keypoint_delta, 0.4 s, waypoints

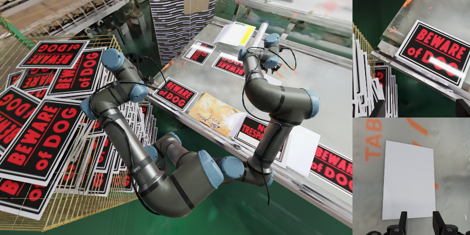R 684 785 771, 49 87 4, 71 -38 -59, 35. L -220 573 517, 7 88 46, 99 -2 -12, 88. Camera 983, -5 89 45, 100 6 0

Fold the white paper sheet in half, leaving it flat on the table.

done
